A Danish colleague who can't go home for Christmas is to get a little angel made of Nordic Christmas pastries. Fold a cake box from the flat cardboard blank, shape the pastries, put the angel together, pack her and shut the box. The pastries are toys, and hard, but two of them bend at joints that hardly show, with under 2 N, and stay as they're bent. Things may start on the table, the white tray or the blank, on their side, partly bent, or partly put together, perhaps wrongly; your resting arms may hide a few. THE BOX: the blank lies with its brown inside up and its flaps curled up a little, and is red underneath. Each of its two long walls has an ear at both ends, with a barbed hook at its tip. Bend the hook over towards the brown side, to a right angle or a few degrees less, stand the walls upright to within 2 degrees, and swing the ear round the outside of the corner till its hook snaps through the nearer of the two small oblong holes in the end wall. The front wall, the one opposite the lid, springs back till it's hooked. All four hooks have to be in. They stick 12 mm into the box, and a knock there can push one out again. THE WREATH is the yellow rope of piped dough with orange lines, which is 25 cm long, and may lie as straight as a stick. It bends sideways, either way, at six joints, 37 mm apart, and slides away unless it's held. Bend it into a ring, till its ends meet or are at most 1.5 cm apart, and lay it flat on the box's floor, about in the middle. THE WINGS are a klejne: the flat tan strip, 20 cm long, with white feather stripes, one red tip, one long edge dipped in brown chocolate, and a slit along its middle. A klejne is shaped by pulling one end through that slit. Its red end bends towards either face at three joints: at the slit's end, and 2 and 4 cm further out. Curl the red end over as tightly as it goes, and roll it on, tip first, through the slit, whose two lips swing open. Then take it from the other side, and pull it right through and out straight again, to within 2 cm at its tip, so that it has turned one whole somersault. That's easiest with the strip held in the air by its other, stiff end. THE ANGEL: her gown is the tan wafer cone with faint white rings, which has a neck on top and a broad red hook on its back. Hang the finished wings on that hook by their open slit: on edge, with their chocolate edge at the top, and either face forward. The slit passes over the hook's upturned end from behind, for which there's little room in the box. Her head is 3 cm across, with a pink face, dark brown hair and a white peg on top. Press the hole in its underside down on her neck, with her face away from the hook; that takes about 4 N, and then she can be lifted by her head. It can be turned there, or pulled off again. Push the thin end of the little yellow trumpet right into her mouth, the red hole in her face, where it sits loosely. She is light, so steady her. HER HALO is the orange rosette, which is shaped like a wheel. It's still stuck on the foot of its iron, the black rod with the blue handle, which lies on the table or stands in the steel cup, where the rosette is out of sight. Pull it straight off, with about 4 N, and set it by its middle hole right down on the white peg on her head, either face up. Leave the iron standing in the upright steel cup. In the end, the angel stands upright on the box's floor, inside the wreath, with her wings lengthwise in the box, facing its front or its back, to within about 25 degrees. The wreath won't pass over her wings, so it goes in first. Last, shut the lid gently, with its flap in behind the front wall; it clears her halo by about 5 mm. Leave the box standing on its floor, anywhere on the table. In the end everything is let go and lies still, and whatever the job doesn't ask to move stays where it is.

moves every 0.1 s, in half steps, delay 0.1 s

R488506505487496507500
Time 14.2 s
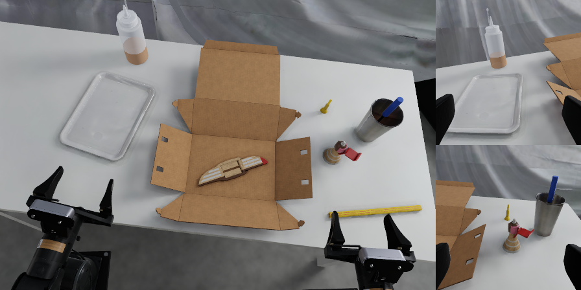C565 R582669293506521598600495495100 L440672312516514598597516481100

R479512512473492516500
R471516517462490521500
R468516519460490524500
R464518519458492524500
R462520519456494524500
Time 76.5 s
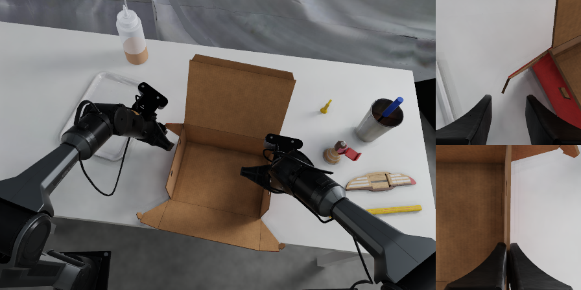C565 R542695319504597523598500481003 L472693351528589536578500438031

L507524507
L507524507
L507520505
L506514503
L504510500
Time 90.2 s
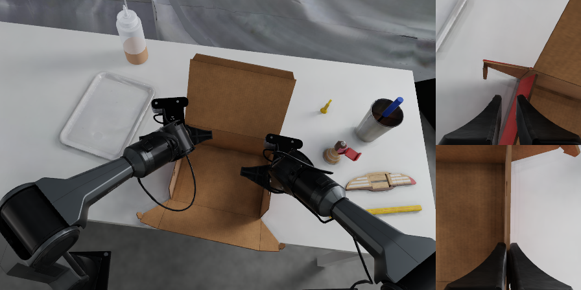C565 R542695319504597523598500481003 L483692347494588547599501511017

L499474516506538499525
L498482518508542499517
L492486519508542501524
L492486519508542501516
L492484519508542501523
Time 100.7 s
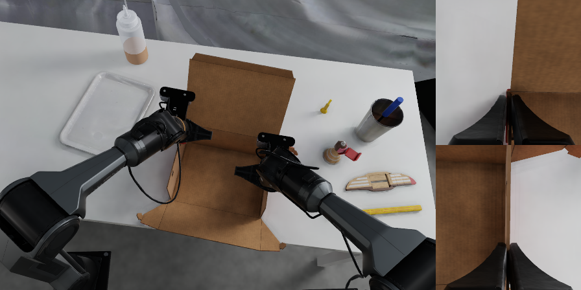C565 R541696320511597522598493482006 L487693352508588546598500482005

R496496502502502502512 L498506498
R494492505 L500506498
R494490505 L498506498
R494490505 L498506498
R497490506 L500506498
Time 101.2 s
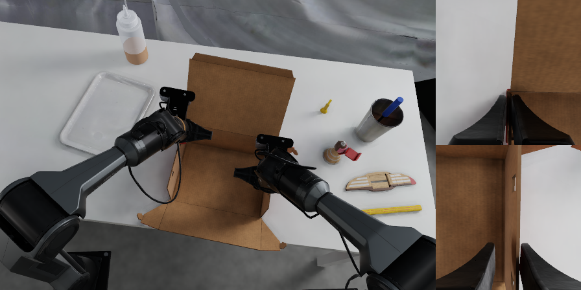C565 R540697319512597521598492482021 L487693352508588546598500482005

R497490506 L500506498
R498454504504498504500 L498506498
R500418502506496503500 L500506498
R518416517511484507500 L500506498
R533428531517472511500 L500504498
R546454542521464512505 L498506498
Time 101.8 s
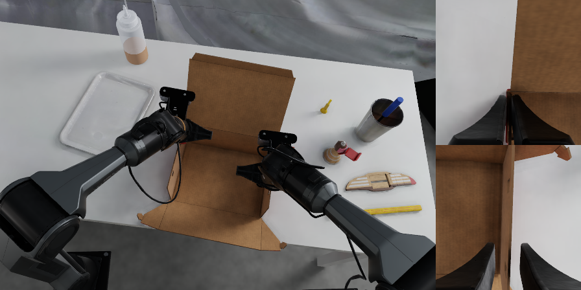C565 R542690319511597522599492486021 L487693352508588546598500482005

R550470546523462512505 L500506498
R549482550525460514505 L500506498
R544486548525462514500 L498506498
R530484540523472512500 L500506498
R521484536521476510500 L500506498
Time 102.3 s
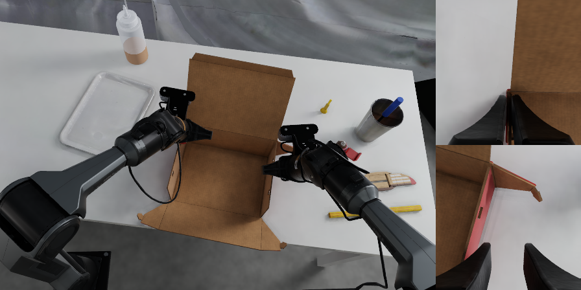C565 R553689326499595531599498511028 L487693352508588546598500482005

R519484532521482508500 L500506498
R519484530519482508500 L498506498
R517484529519486506500 L498506498
R512482527517488507500 L500504498
R510482525517492507500 L500506498
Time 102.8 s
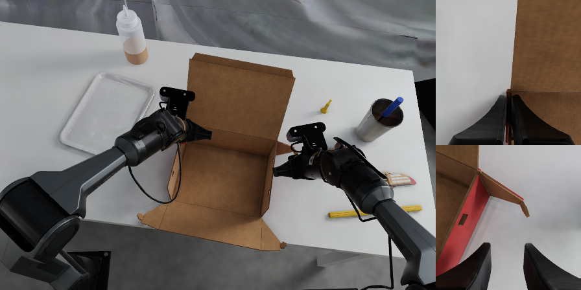C565 R557691329491593535597500524028 L487693352508588546598500482005

R510484523515492507500 L498506498
R510486523515494507500 L498504498
R510488523514494505500 L500504498
R508488521512496503500 L500506498
R506486518510498503500 L498506498
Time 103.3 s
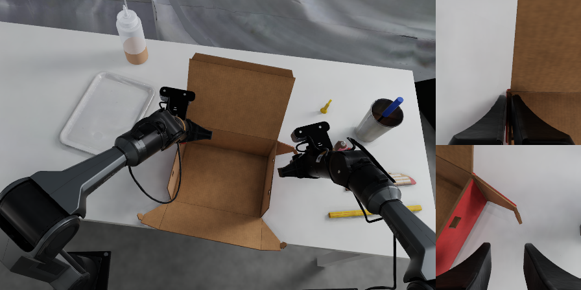C565 R559692331486591538595502530028 L487693352508588546598500483005

R503484516508500503500 L498504498
R503484514508502503500 L500506498
R503484514508502503500 L500506498
R503482514508504501500 L498506498
R503482514508504501500 L498504498
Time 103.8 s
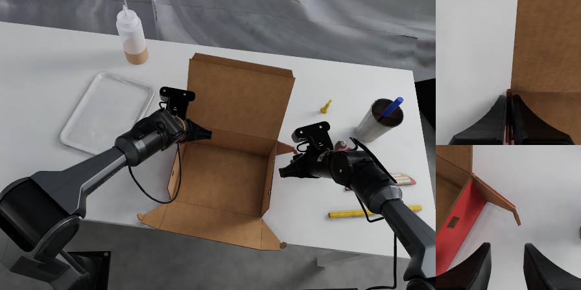C565 R559692331485591538595502532028 L487693352508588546598500483005

R501482514508504503500 L500506498
R501482514508502503500 L500506498
R501482514508502501500 L500504498
R501482514508502501500 L498504498
R501482514508502501500 L498506498
R501482514508502503500 L500506498
R501482514508502503500 L500506498
R501482514508502503500 L500504498
R501482514508502501500 L500504498
R501484514508502501500 L498504498
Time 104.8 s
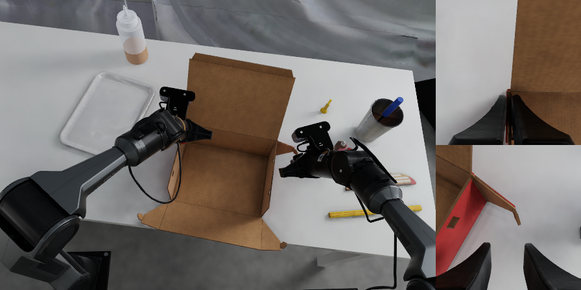C565 R559692331485591538595502532028 L487693352508588546598500483005

R501482514508502501500 L500506498
R501482514508502503500 L500506498
R501482514508502503500 L500504498
R501482514508502501500 L498504498
R503482514508504501500 L498506498
R503482514508504501500 L500506498
R501482514508502503500 L500504498
R501482514508502501500 L498506498
R501482514508502501500 L498506498
R501482514508502501500 L500504498
R501482514508502503500 L500504498
R501482514508502503500 L500506498
R501482514508502501500 L500506498
R501482514508502501500 L498504498
R501482514508502501500 L498504498
R501482514508502503500 L500506498
R501482514508502503500 L500506498
R501482514508502501500 L498506498
R501482514508502501500 L498504498
R501482514508504501500 L500504498
R501482514508502501500 L500506498
R501482514508502503500 L498506498
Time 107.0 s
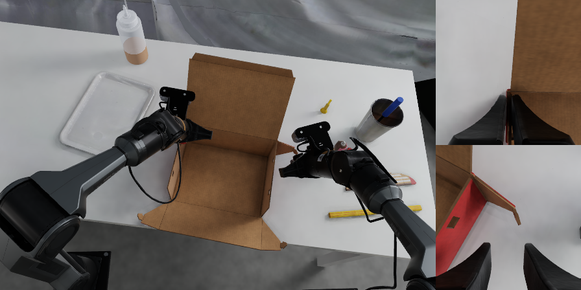C565 R559692331485591538595502531028 L487693352508588546598500483005

R501482514508502503500 L498504498
R501482514508502501500 L498504498
R501482514508502501500 L500506498
R501482514508502501500 L500506498
R501482514508502501500 L498506498
R501482514508502503500 L500506498
R501482514508502503500 L500504498
R501482514508502501500 L498506498
R501482514508502501500 L500506498
R501482514508502501500 L500504498
R501482514508502501500 L498504498
R501480514508502501500 L498506498
R501480514508502501500 L500506498
R499480514508502501500 L500506498
R499480514508502501500 L498506498
R501480514508502501500 L498504498
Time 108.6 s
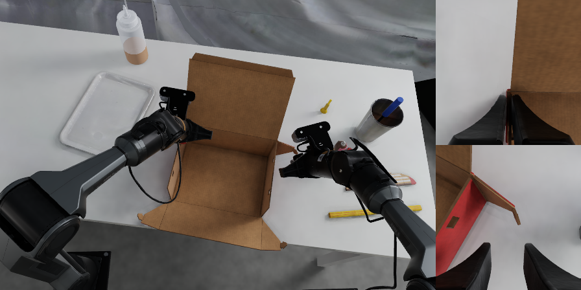C565 R560692331486591538595502531028 L487693352508588546598500483005

R501480514508502501500 L500506498
R501480514508502501500 L500506498
R501480514508502501500 L498504498
R499480514508502501500 L498506498
R499480514508502501500 L500506498
R499480514506502501500 L500504498
R501482514506502501500 L500504498
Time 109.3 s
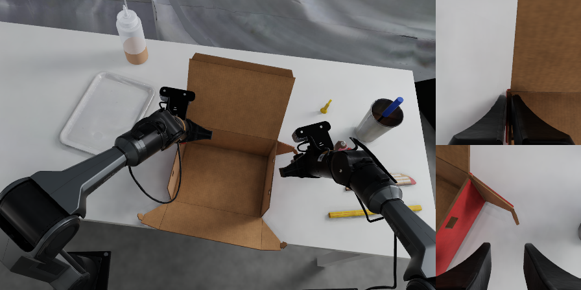C565 R560692332486591538595502531028 L487693352508588546598500483005

R501482512506502501500 L498506498
R501486508506502501500 L498506498
R499486508506502501500 L500506498
R499486508 L500506498
R501486508 L500506498
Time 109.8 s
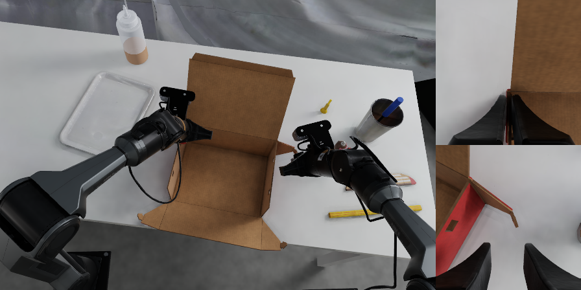C565 R560692332486591539595502530028 L487693352508588546598500483005

R501486508506500501500 L498506498
R501486508506500501500 L498504498
R499486508506500501500 L500504498
R499486508 L498504498
R499486508 L498504498
R499486508506500501500 L498504498
R497496514506502501500 L500504498
R496504520506504501500 L500504498
R496510524506504501500 L500504498
R498508518504504502500 L500504498
R498504518 L500504498
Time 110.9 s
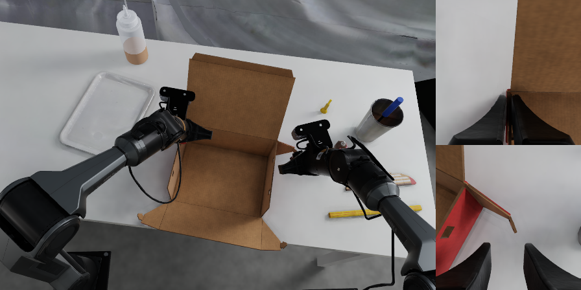C565 R560694334486591540596502529028 L487693352508588546598500483005

R498504518504504502500 L498504498
R498506518506504501500 L498504498
R496506520506504501500 L498504498
R496506520506504501500 L500504498
R497504516 L500504498
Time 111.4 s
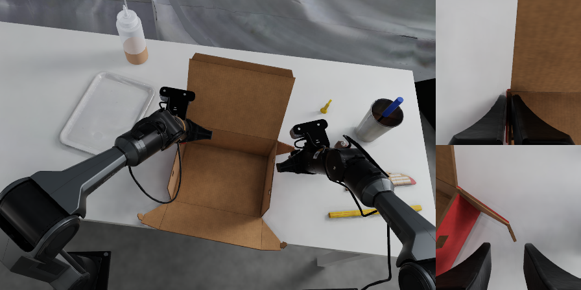C565 R559696336487590540596502528028 L487693352508588546598500483005

R499498512
R499494510 L498504498
R499492510 L498504498
R499492510 L498504500
R499492510
R499492510 L500504498
R499492510
R499492508
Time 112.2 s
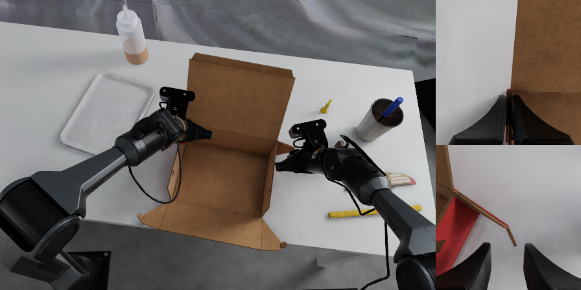C565 R559697336487590541596502527028 L487693352508588546598500483005

R501494506
R500496504
R500496504
R500496504
R500496504
R500496504
R500496504
R498496502
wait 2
R500498500500500500495
R500498500500500500495
R500498500500500500490
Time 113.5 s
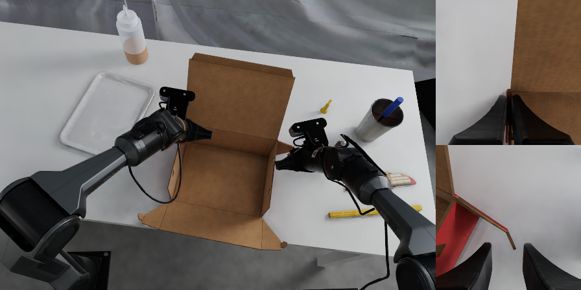C565 R559697337487590542596502526024 L487693352508588546599500483005

R500498500500500500490
R500500500500500500490
R500500500500500500492
R500500500500500500494
R500500500500500500495
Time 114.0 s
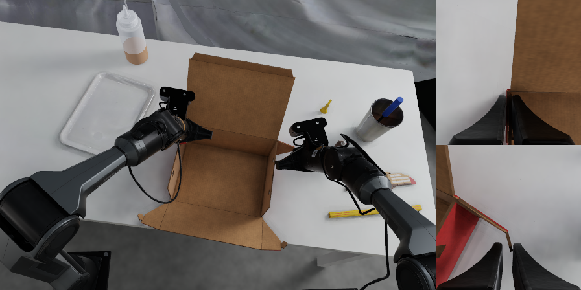C565 R559696337487590542596502526007 L487693352508588546599500483005

R500500500500500500495
hold
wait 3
R498500498500516500505
R496500496502530500500
R496500496502544500500
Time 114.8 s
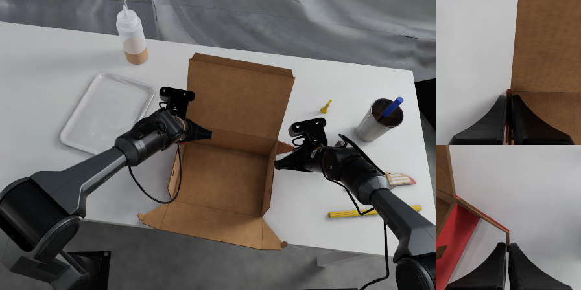C565 R559696337490590543598501521002 L487693352508588546599500483005

R495500494502548500500
R495500494502548500500
R496502496502548500500
R498502498502548500500
R498500498502550500500
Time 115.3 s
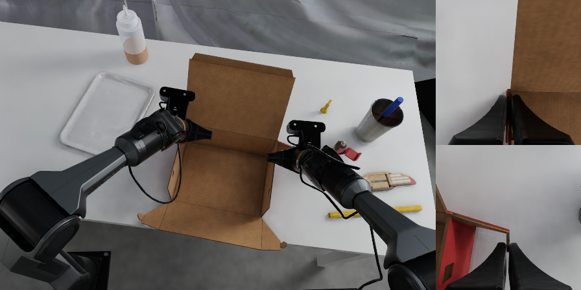C565 R557697337503589545600501491002 L487693352508588546599500483005

R498500498502548500500
R498500498502548500500
R500500500500544500500
R500500500500540500500
R502500498500526500500
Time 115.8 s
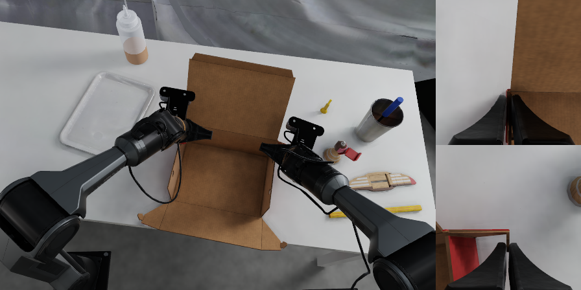C565 R556696337518588543591501459002 L487693352508588546599500483005

R504500498500514500500
R504500498500506500514
R504500498500504500511
R504500498498504498506
R506500497
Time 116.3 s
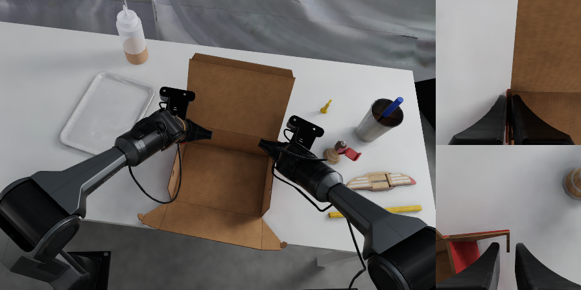C565 R556696337520588543589502454013 L487693352508588546599500483005

R506500497
R505504493
R503492486
R498478478
R498464474
R496454472
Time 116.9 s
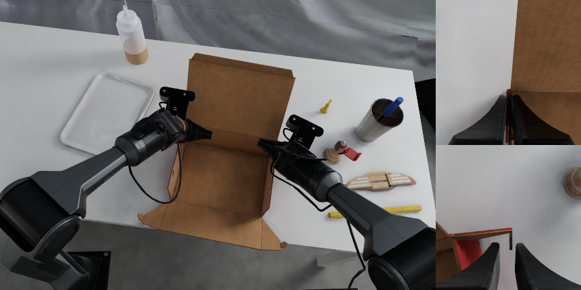C565 R555694336520588542589502454013 L487693352508588546599500483005

R500466478
R503480484
R505492490
R505494492
R505494493
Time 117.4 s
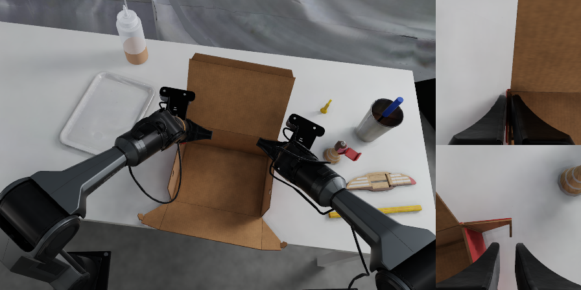C565 R554690335520588542588502453013 L487693352508588546599500483005

R505494493
R505494493
R505494493
R507494493
R505496493
R504496496
R502498496
R502498498
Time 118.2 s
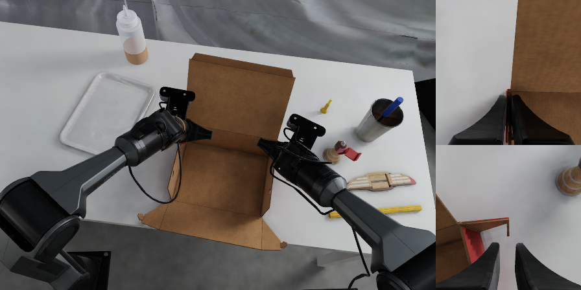C565 R554690334521588542588501453013 L487693352508588546599500483005

hold
hold
R502498498
R502498498
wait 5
R496490504504484500515
R493478509506470499515
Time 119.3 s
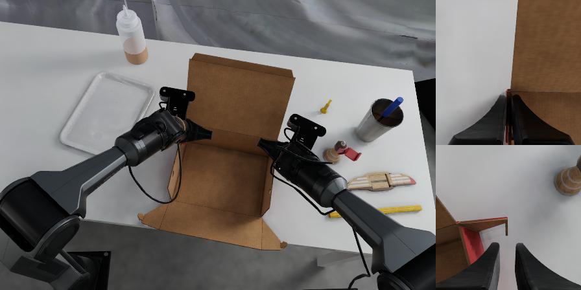C565 R554689334521588542589501454017 L487693352508588546599500483005

R485474515506458499523
R480478522506454499516
R476486526506452499524
R475488530508452499516
R471492533508452501523
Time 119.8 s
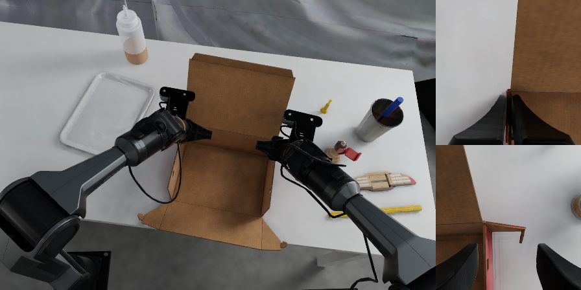C565 R551685337509587548598500480054 L487693352508588546599500483005

R471494535510452501516
R478496526508466501509
R480500526508468501517
R480506526506470501516
R482508526506472501508
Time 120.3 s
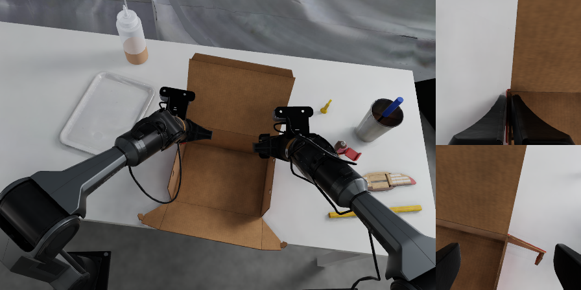C565 R546683341495585552600501508085 L487693352508588546599500483005

R484512524506474501507
R486516521504474502506
R488516521506474501500
R491516517504480502500
R493516515504482502500
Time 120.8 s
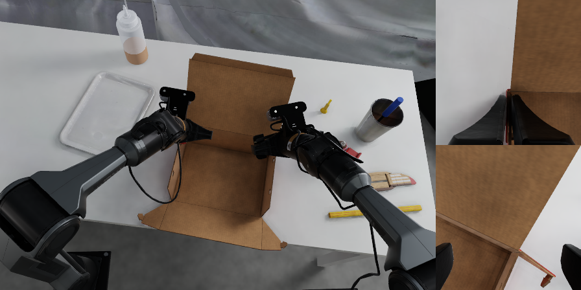C565 R543684344485584553596501527094 L487693352508588546599500483005

R495520512504480500500
R499520508502486500500
R501518506502494500500
R503516506
R505514506
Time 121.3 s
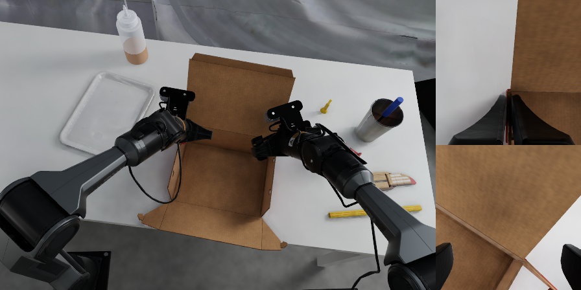C565 R542685345479583552593500538094 L487693352508588546599500483005

R505514506
R505514506
R505514506
R505514506
R505514506
R505514506
R505514506
R505514506
R504512504
R504506502
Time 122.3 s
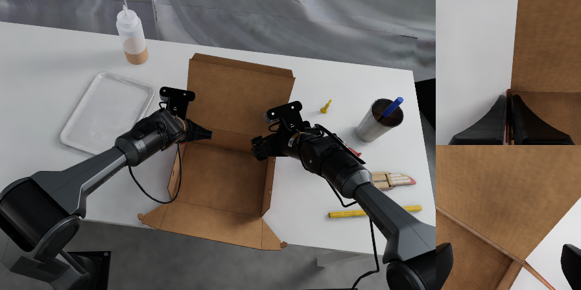C565 R542687345479582552593500537094 L487693352508588546599500483005

hold
hold
R500514502
R500528502
R500540502
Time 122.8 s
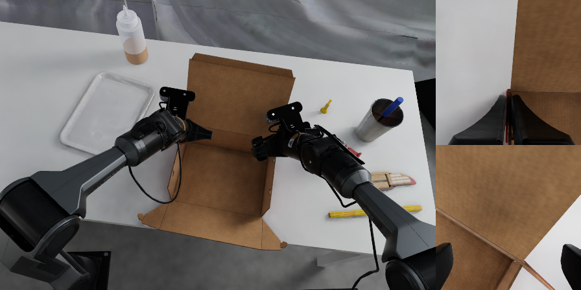C565 R542688345479582553593500537094 L487693352508588546599500483005

R500544502
R500528502
R500512502
R497502490500506502500
R494500480500510502500
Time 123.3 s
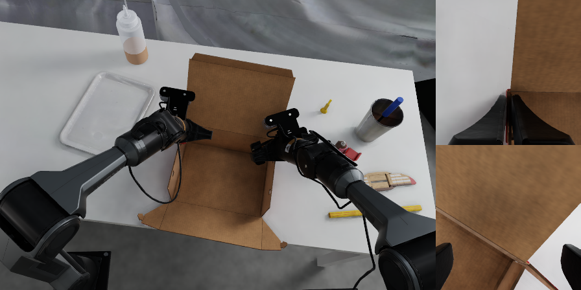C565 R543694345480583552593500536094 L487693352508588546599500483005

R494500480500510502500
R499492486500520500495
R507490489500528500495
R507492489498526502490
R509494485494532501490
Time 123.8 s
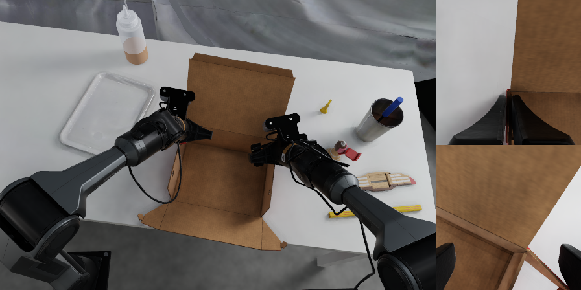C565 R543695343486583554597501524088 L487693352508588546599500483005

R508496481488536497490
R507498483484542497490
R507500487484542497490
R505502493488530499490
R503504494490520499490
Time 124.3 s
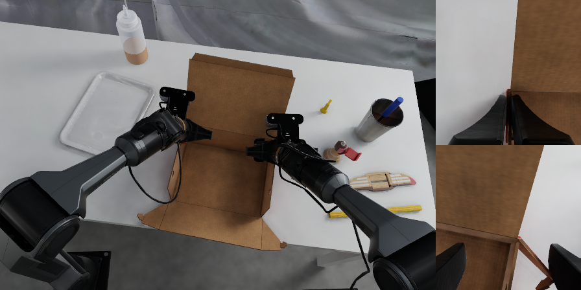C565 R545694342500587550600502497068 L487693352508588546599500483005

R503504494492514499490
R501504494494512499490
R497502494494512501490
R495502494494512501490
R493502495494508501490
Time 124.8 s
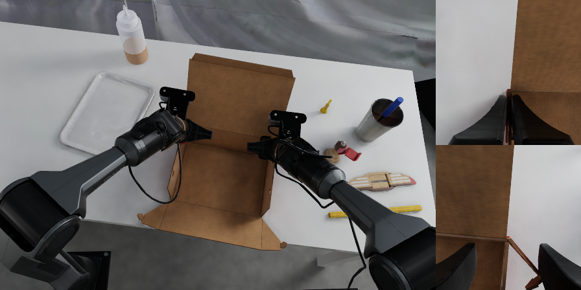C565 R547694342504588548599501490052 L487693352508588546599500483005

R493502495496508500490
R493502495498506500490
R492502495498506500490
R492502497498506500490
R494502497498506500490
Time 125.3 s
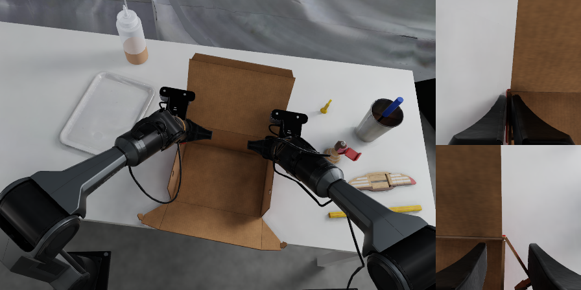C565 R547694342507588546599501484034 L487693352508588546599500483005

R492502497498504500490
R490502499500500500490
R488502499500498500490
R488502499500498500490
R486502499500498500491
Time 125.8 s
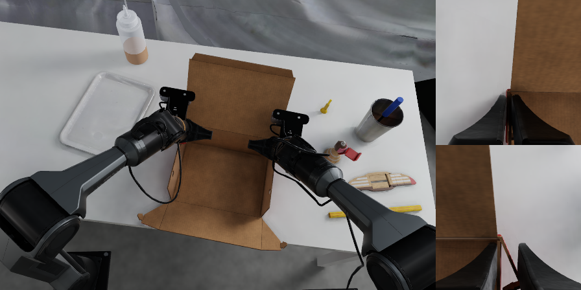C565 R548694341508589546598500482016 L487693352508588546599500483005

R490502499500500500493
R494502499498500500495
R496502498498500498495
R498502498498500498495
R498502496
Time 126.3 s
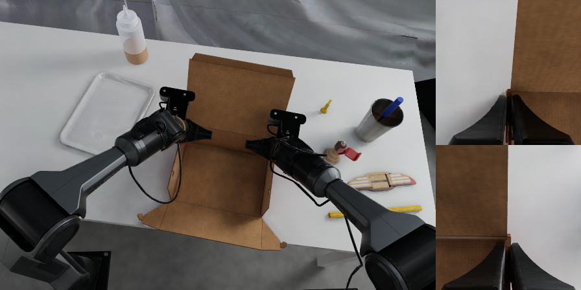C565 R546694342507588546598501483005 L487693352508588546599500483005

R500502496
R500502496
R500502496498500498505
R498502496
R498502496
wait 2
R500502496498500498517
R502502498498500498517
R500500498500500500511
hold
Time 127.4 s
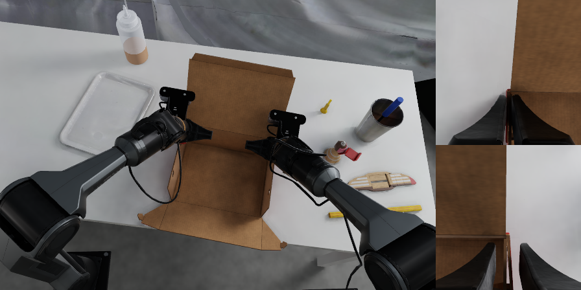C565 R546695341508589545598500482020 L487693352508588546599500483005

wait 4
R497462486500496498500
R494426472500492496500
R486420453501478492500
R479432444503464488500
R474456438505456484500
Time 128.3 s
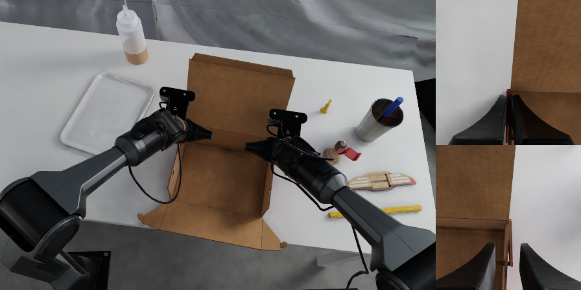C565 R545686337507588546599498489021 L487693352508588546599500483005

R476470434504454482500
R478478434504454480500
R480480437504452480500
R480484437504452480500
R480488437504452480500
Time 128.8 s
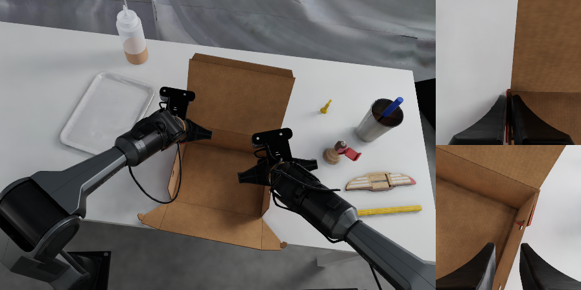C565 R538681322500587549596486524021 L487693352508588546599500483005

R480494437506452479500
R480500437506452479500
R480506437506452479500
R479510440506452479500
R479514440506452481500
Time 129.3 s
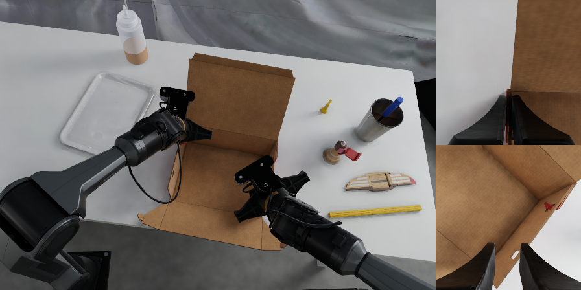C565 R533682310495586550582475551021 L487693352508588546599500483005

R477518440506452481500
R475524440507452483500
R473528440507452483500
R471532440507452485500
R471536440507452485500
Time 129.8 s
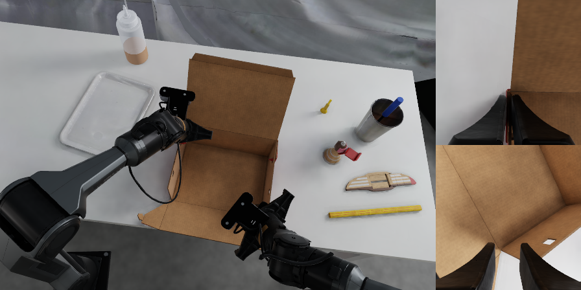C565 R529688296491586550557464573021 L487693352508588546599500483005

R471544440507450485500
R471548442505452486500
R479536462503468490500
R481536466503474492500
R483536469503476492500
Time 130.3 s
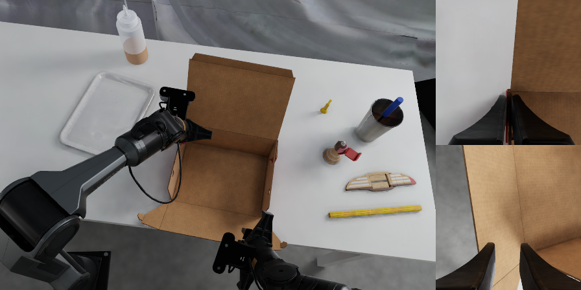C565 R524696285484586549527457586021 L487693352508588546599500483005

R485538469501476492500
R489536487501484494500
R490532501500492498500
R493528511
R495518508
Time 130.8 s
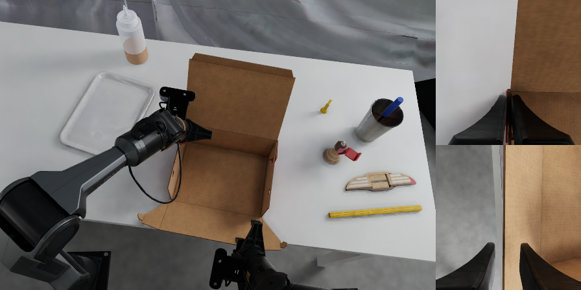C565 R521702281481586547516455588021 L487693352508588546599500483005

R499516510
R499516510
R499520510
R499520510
R499520512
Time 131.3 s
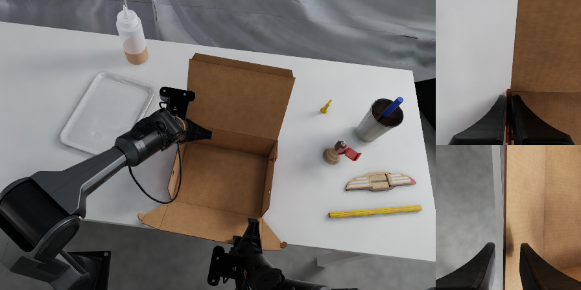C565 R520705283481586547515455588021 L487693352508588546599500483005

R501514510
R503510506
R502506504
R504506502
R504506502
